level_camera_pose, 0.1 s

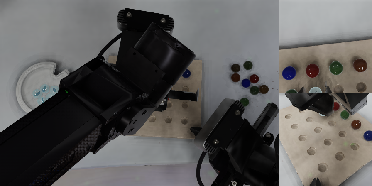R 78 674 152, -70 48 53, 60 -1 80, 0. L -10 667 224, 5 90 42, 99 0 -13, 22. Camera 691, -1 95 30, 100 1 0
R520669288430548553560499580000 L498667306505590542599500487022

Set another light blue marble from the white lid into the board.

R520669288431550553560499580000 L498667306505590542599500487028
